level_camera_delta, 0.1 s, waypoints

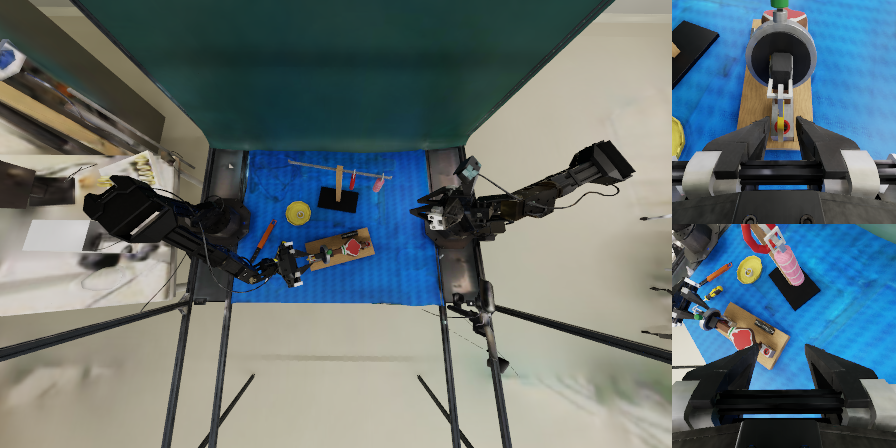R 242 533 162, -68 69 24, 63 37 68, 49. L -96 715 10, 77 59 23, 28 1 -96, 23. Camera 802, 0 98 20, 100 0 0

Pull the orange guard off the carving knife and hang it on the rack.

R499499500500500500501 L465472490501500500501
